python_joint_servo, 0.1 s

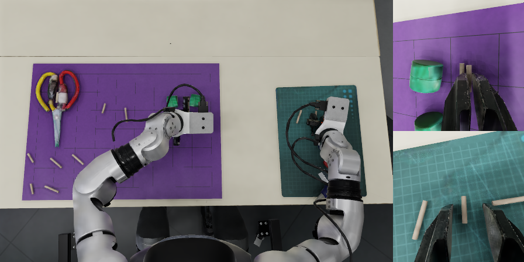R joints -29 -56 10 24 63 47 -5, 339 -336 13, 63 -10 -77, -16 -99 0, 26. L joints -64 27 -60 10 -3 42 -43, 336 -11 19, 29 -43 -85, -95 0 -33, 4. Camera 149 1 864, 18 -2 -98, -1 -100 2
right.servo_j([-0.514, -0.982, 0.178, 0.417, 1.094, 0.819, -0.079])
right.gripper.move(0.026)
left.servo_j([-1.125, 0.479, -1.044, 0.180, -0.053, 0.737, -0.758])
left.gripper.move(0.004)

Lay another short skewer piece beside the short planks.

right.servo_j([-0.513, -0.977, 0.177, 0.417, 1.098, 0.819, -0.079])
right.gripper.move(0.000)
left.servo_j([-1.127, 0.476, -1.051, 0.176, -0.051, 0.750, -0.758])
left.gripper.move(0.019)
